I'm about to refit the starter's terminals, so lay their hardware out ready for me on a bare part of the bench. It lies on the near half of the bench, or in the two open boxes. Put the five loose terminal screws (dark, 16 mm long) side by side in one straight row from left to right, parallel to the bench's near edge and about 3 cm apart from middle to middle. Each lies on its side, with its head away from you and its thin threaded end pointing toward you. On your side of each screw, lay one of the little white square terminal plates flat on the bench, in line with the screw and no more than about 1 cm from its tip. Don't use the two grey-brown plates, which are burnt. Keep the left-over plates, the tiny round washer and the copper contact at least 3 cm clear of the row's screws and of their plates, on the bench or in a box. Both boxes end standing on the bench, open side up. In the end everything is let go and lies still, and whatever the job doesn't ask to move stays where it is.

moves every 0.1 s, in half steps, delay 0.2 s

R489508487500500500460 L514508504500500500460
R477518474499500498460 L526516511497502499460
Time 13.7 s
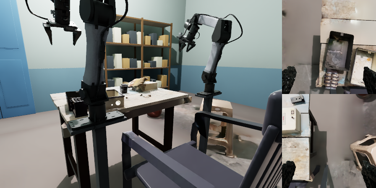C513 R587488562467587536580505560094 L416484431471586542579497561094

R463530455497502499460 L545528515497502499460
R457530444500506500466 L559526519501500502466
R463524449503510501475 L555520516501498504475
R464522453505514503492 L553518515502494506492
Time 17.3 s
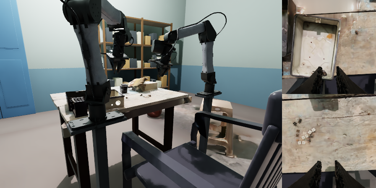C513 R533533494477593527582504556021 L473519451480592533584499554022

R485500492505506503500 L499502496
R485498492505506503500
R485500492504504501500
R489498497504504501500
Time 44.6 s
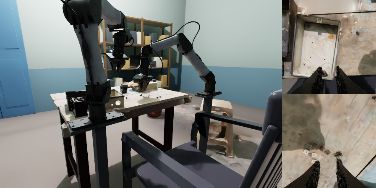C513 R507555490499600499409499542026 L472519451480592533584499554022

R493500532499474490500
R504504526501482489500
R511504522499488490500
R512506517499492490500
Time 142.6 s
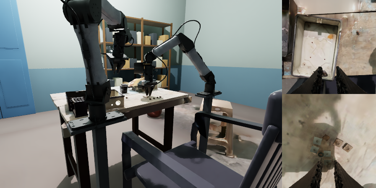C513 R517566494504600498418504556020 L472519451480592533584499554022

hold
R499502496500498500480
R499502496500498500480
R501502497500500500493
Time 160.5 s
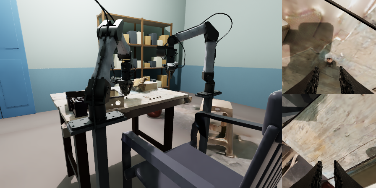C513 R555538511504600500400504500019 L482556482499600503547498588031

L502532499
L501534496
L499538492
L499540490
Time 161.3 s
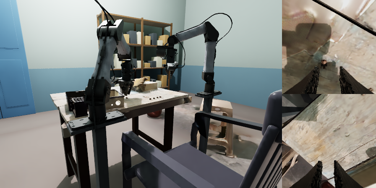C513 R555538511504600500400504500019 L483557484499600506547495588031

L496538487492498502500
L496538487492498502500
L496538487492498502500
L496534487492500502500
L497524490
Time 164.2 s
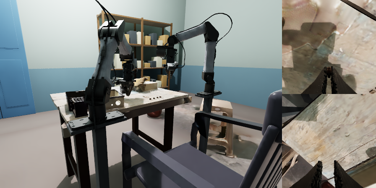C513 R555538511504600500400504500019 L488555480498600501552500585008

L569460472504532499493
L568464470504532499493
L563464474504530499493
L561468474503530497493
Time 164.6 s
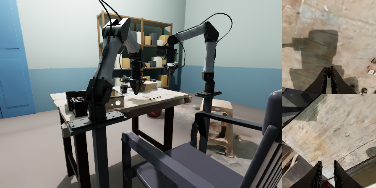C513 R555538511504600500400504500019 L500554476498600502564500577008

L550470480503526497493
L543472484503522497493
L540472487503520497493
L531474492503516497493
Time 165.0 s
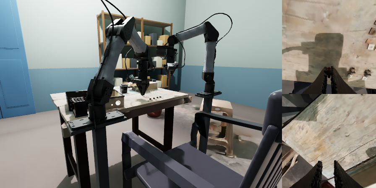C513 R555538511504600500400504500019 L510554471499600502574500567008

L522480497503512497493
L513486502503508497493
L509492503503506497493
L510498505503506497493
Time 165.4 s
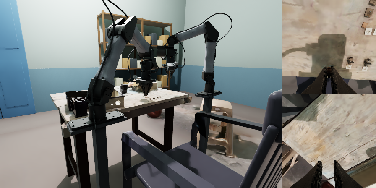C513 R555538511504600500400504500019 L514554469499600502578500562008

L511504503503506497493
L511508503503506497493
L509508503503506497493
L507506502
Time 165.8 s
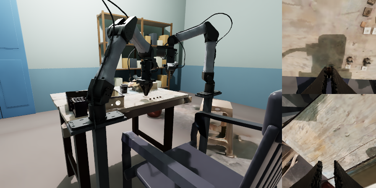C513 R555538511504600500400504500019 L515554469499600502579499562008

L507504502
L507504502
L505502503
L504502501
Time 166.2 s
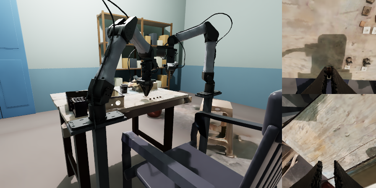C513 R555538511504600500400504500019 L515555469500600503579499561008

L504502501
L504502499
L504500501
hold
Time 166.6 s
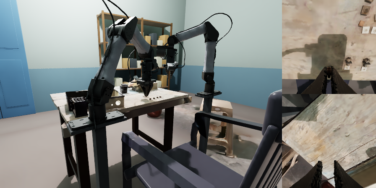C513 R555538511504600500400504500019 L515555469500600504580498560008

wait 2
L500506500
L500514500
L499518498
L499522498
L500522500
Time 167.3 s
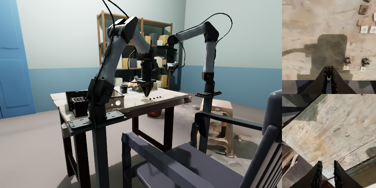C513 R555538511504600500400504500019 L516556469500600504580497559008

L501522502
L501522502
L500522500
L500520500
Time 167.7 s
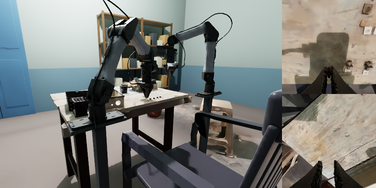C513 R555538511504600500400504500019 L516558469500600504580497559008

L497518499
L498514501
L497512499
L498510501
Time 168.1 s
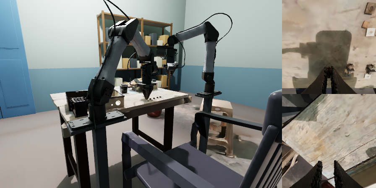C513 R555538511504600500400504500019 L516560469501600504580497559008

L497508499
L497508499
L497508499
L497508499
L497504499
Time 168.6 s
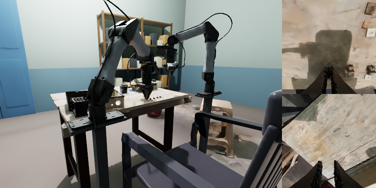C513 R555538511504600500400504500019 L516561469500600504580497559008

hold
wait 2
L500498500500498500514
L500496500500498500512
L500486500500498500510
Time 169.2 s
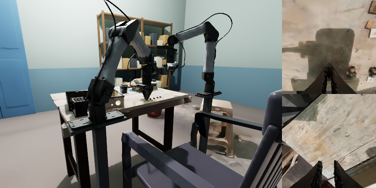C513 R555538511504600500400504500019 L516561469500600504581498559009

L500476500
L500454500
L500434500
L509408501
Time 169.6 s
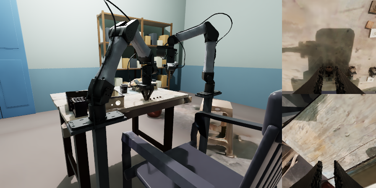C513 R555538511504600500400504500019 L516561469500600503581498559019

L520388502
L529388497
L532398488
L521426479
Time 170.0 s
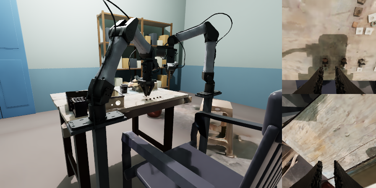C513 R555538511504600500400504500019 L517553471500600504581498559019

L507448477494496502500
L498464482494494502500
L500466487
L503468491
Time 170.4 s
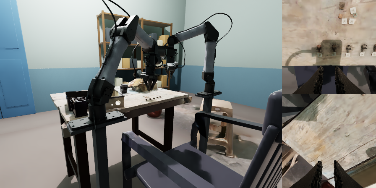C513 R555538511504600500400504500019 L521546470500600504581498558019

L504470492
L505472494
L505478494
L503484495
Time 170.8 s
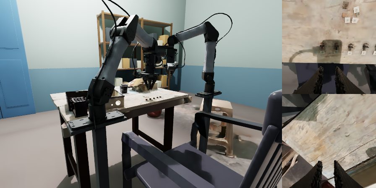C513 R555538511504600500400504500019 L520545470499600502580499560019

L503486497
L503488501
L503490503
L503494503
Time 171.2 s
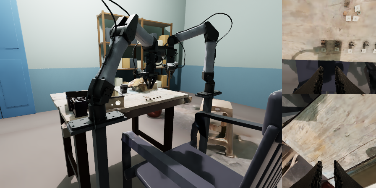C513 R555538511504600500400504500019 L520543469499600502580500560019

hold
hold
hold
hold
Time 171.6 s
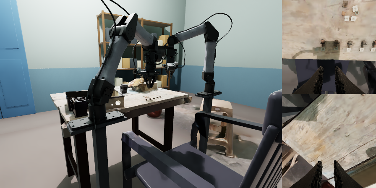C513 R555538511504600500400504500019 L520542469499600503580499561019

hold
hold
hold
hold
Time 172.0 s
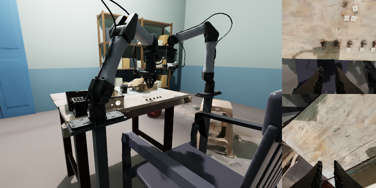C513 R555538511504600500400504500019 L521542469499600503580499560019

hold
hold
hold
hold
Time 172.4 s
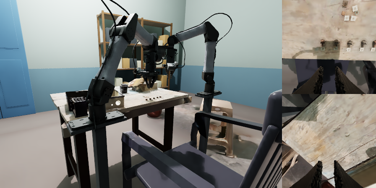C513 R555538511504600500400504500019 L521542469499600503580499560019

hold
hold
hold
hold
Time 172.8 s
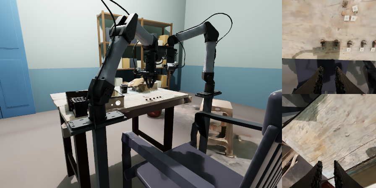C513 R555538511504600500400504500019 L521542469499600503580499560019

done
